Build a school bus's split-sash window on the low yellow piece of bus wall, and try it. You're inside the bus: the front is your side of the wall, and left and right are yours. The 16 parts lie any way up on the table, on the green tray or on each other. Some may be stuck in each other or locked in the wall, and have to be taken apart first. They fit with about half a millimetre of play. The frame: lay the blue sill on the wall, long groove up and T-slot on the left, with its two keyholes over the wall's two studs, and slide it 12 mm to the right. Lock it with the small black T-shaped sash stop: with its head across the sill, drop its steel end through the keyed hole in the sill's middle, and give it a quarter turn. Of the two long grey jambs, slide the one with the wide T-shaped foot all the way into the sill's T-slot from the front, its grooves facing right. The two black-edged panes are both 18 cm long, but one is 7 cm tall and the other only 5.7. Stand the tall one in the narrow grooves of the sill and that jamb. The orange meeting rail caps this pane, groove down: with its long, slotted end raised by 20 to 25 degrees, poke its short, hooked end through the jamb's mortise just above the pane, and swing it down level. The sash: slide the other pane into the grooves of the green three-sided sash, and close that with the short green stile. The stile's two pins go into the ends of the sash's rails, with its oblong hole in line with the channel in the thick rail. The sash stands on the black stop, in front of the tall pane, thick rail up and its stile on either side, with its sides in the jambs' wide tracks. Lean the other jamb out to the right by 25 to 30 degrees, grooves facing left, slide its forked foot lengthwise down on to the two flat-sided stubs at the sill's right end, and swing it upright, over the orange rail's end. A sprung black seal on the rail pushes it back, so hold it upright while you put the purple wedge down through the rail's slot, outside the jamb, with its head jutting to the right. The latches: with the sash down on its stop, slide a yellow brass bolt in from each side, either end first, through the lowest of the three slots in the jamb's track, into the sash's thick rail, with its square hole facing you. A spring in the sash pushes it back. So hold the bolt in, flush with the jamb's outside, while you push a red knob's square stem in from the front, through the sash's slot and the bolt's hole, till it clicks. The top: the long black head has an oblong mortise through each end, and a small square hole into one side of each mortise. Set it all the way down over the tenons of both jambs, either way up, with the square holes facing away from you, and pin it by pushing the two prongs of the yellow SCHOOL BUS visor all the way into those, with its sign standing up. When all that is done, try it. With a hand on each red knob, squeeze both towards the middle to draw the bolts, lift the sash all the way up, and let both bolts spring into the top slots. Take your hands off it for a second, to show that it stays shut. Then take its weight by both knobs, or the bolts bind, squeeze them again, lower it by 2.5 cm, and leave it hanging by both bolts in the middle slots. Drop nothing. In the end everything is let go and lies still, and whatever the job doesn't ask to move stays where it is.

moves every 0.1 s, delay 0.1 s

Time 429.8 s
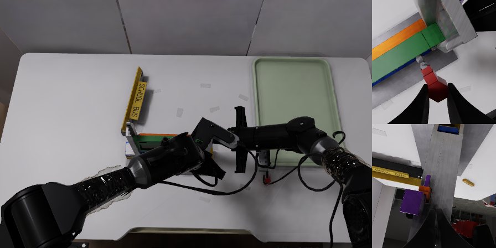C568 R520696314422561514498519402000 L510697304515596522585500447016

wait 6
L501500500
L501500501
L501500503
L501499504
L500499505
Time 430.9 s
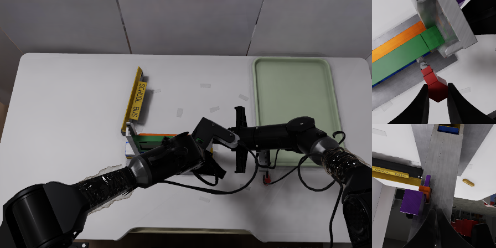C568 R520696314422561514498519402000 L511697304515596522584499446016

L500499505
L501499506
L501499507
L501498508
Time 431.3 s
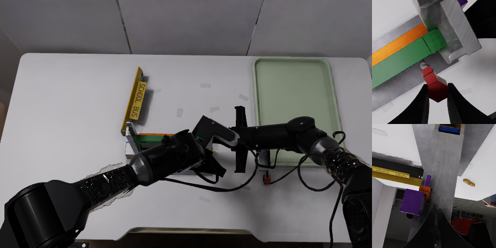C568 R520696314422561514497520402000 L511697305514597522585500447016

R500501498 L501499509
R499501498 L501499508
R499501498 L502499507
R500501498 L502499505
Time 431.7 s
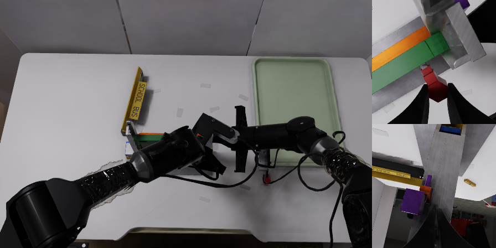C568 R520696314422561515497520402000 L511697307514597522585499447016

R500501498 L501499504
R500501498 L501499503
R500501498 L501499503
R500501498 L501499503
R499501498 L501499503
R500501498 L501499503
R500501498 L502499502
R500501498 L502499502
R499501498 L501499501
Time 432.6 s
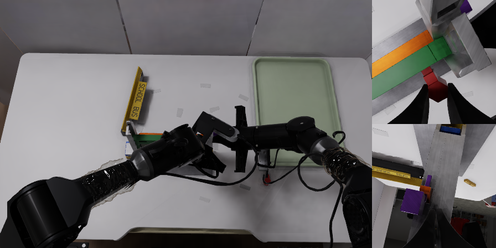C568 R520696314422561515497520402000 L511697308514597522585499447016

R500501498
R500501498
R500501498
R499501498 L500500503
R500501498 L499500505
R500501498 L499500504
R499501498 L500500502
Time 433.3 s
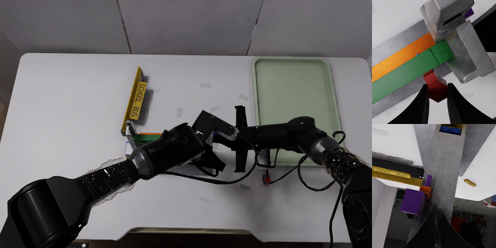C568 R520696314422561515497520402000 L511697308515596522584499446016

R500501498
R500501498
R500501498
R499501498
R500501498
R500501498
R499501498
R500501498
R500501498
R499501498
R499501498
R500501498 L500500501500501500514
R500501497 L500500501500501500510
R499501497 L500500501500500500507
R499501498 L497501497
